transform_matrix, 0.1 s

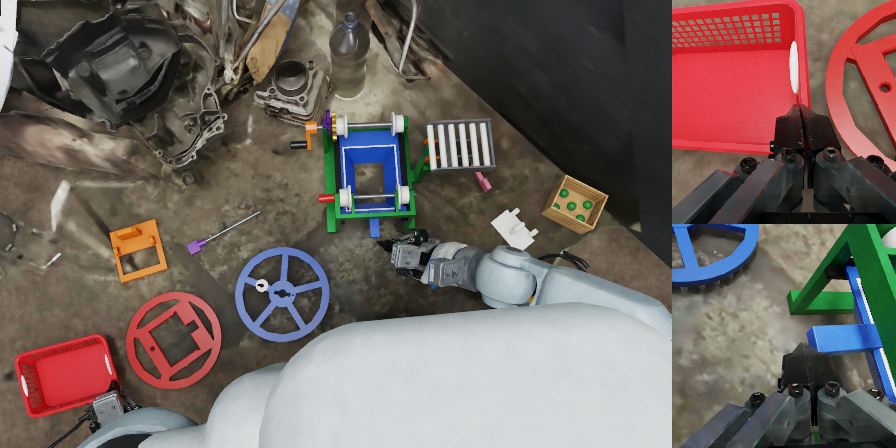R 297 -60 111, 39 60 -70, 91 -17 37, 0. L 67 494 78, 64 35 -69, 28 -94 -21, 2. Camera 104 48 1194, 22 -2 -98, -9 -100 0
right matrix: -0.106 0.914 0.391 0.297 0.784 -0.165 0.598 -0.060 0.612 0.370 -0.699 0.111; gripper: 0.000
left matrix: 0.718 0.277 0.639 0.067 0.054 -0.937 0.346 0.494 0.694 -0.214 -0.688 0.078; gripper: 0.002

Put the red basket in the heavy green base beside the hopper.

right matrix: -0.081 0.935 0.347 0.273 0.843 -0.121 0.525 -0.085 0.532 0.335 -0.777 0.110
left matrix: 0.712 0.135 0.689 0.083 -0.041 -0.972 0.232 0.467 0.701 -0.193 -0.686 0.088; gripper: 0.000
